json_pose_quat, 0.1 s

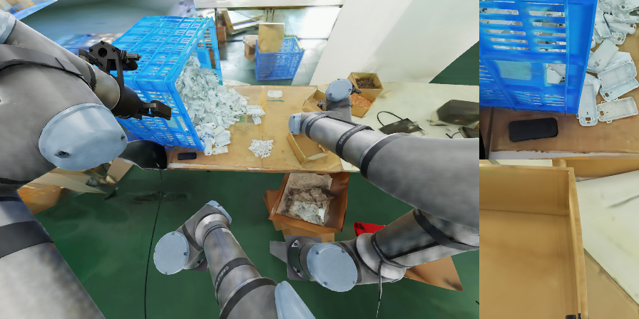R 683 -407 186, 49 -39 -78, -62 -78 1, 4. L 370 312 437, 50 3 -87, 3 -100 -2, 87. Camera 58 18 758, 48 6 -88, 7 -100 -3
{"right": {"position": [0.683, -0.407, 0.186], "rotation": [0.111, 0.891, -0.311, 0.311], "gripper": 0.004}, "left": {"position": [0.370, 0.312, 0.437], "rotation": [0.011, -0.966, -0.011, -0.257], "gripper": 0.087}}

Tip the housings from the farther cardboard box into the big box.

{"right": {"position": [0.778, -0.466, 0.160], "rotation": [0.084, 0.911, -0.209, 0.346], "gripper": 0.000}}
